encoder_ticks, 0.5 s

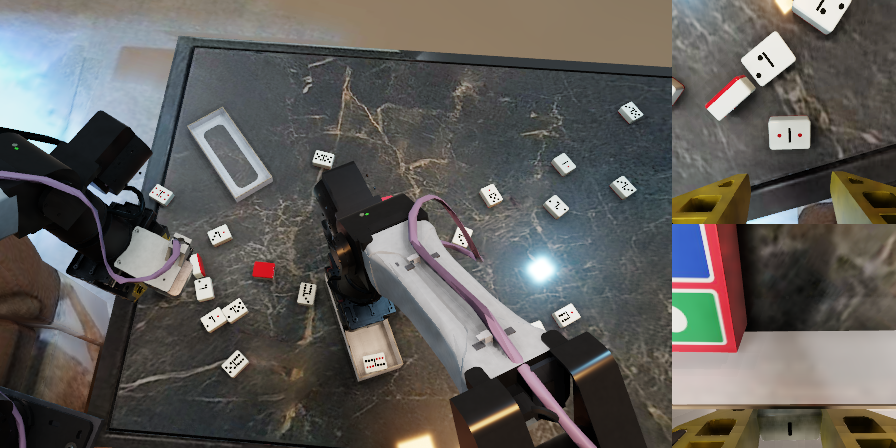R joints 40 116 78 -51 -7 96, 267 -54 23, -7 11 -99, -82 -57 0, 29. L joints -17 86 52 -53 11 78, 227 207 64, -2 -20 -98, -100 10 0, 41. Camera 96 -82 729, 36 10 -93, 28 -96 0
2507,3365,2934,1467,1963,3137,29,1857,3031,2636,1441,2179,2940,41

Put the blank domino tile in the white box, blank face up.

2514,3366,2933,1458,1975,3150,25,1857,3031,2636,1441,2179,2940,40
